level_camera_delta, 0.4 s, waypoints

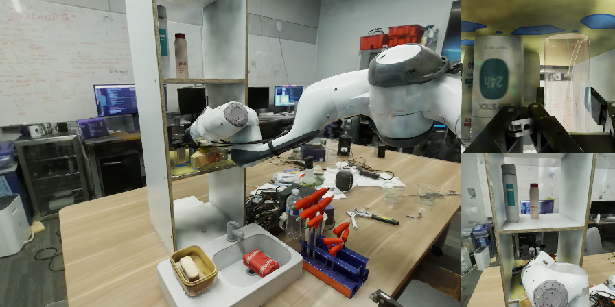R -195 217 840, -61 42 67, -74 0 -67, 43. Camera 596, 0 28 96, 100 0 0

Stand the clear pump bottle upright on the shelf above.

R547461446499500499460
